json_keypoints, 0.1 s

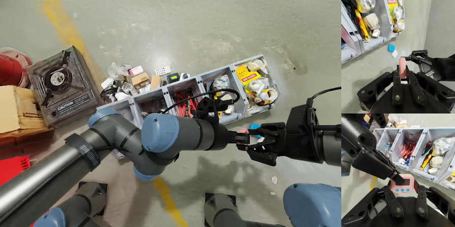R 337 -302 218, 0 57 -82, 71 -58 -40, 65. L 342 -285 226, 0 -81 -58, 0 -58 81, 20. Camera 348 -75 653, 13 4 -99, 7 -100 -4
{"right": {"points": [337.3, -369.9, 316.1, 307.2, -276.8, 234.6, 367.2, -326.2, 200.4]}, "left": {"points": [342.4, -187.7, 295.9, 342.0, -296.9, 242.4, 342.0, -274.0, 210.1]}}

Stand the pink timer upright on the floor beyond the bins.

{"right": {"points": [337.4, -370.0, 316.1, 300.6, -271.6, 238.3, 374.0, -332.0, 196.5]}, "left": {"points": [342.6, -187.7, 295.8, 342.0, -291.5, 234.8, 342.0, -279.4, 217.8]}}
